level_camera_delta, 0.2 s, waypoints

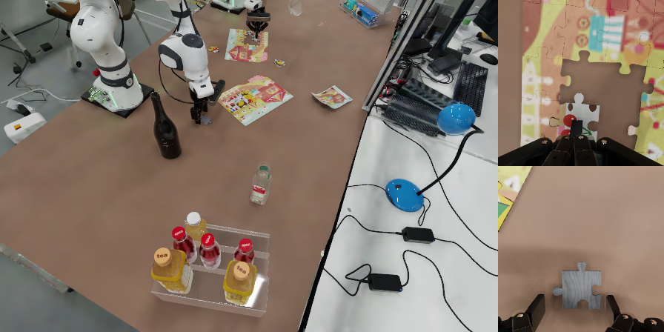R -156 855 841, -1 100 1, -29 1 -96, 73. L 97 858 1514, 2 100 1, -100 2 -5, 0. Camera 873, 5 82 56, 100 -6 0

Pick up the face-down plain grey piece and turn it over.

R509499497500499499501 L499509501500499501501
